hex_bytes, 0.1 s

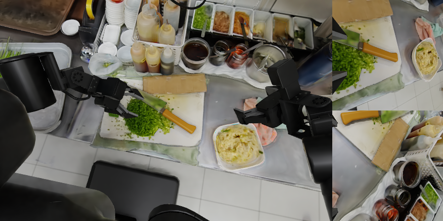R 232 568 209, -34 79 51, 83 0 55, 107. L -95 629 213, 67 74 -10, -30 14 -94, 49. Camera 753, 0 95 30, 100 0 0

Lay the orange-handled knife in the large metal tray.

80080080080080080000089F7B18B376C7FE8A68C7
